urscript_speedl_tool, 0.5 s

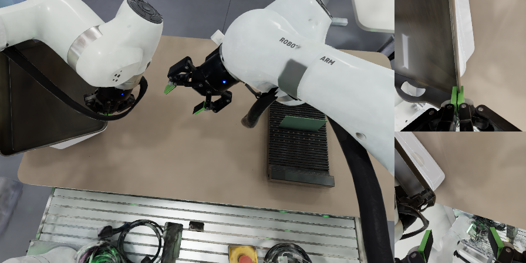R -40 541 298, -67 74 -10, 73 62 -28, 83. L -253 628 301, -47 86 -19, 81 51 29, 4. Camera 762, 0 93 37, 100 0 0

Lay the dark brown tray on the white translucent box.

speedl(in_tool([0.000, 0.000, 0.000, 0.00, 0.00, 0.00]), a=5) # right
rq_move(1) # right
speedl(in_tool([0.001, 0.000, -0.032, 0.00, 0.00, 0.00]), a=5) # left
rq_move(154) # left
